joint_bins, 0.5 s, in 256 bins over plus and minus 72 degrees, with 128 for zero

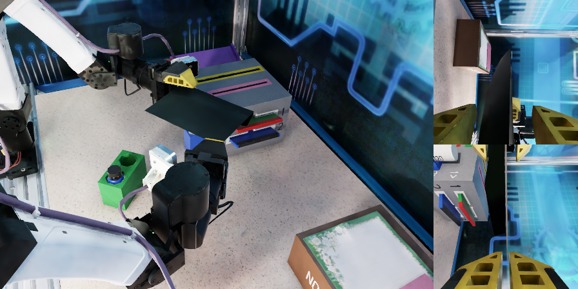R joints 18 87 34 53 -34 -91, 365 -87 221, 61 79 0, -1 0 100, 3. L joints -14 94 40 54 45 -91, 383 86 215, 51 -86 -1, 2 1 100, 47. Camera 160 -514 658, 32 67 -67, 91 -41 3

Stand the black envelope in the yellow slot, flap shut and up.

128 128 128 127 129 128 0 128 127 128 126 128 129 0
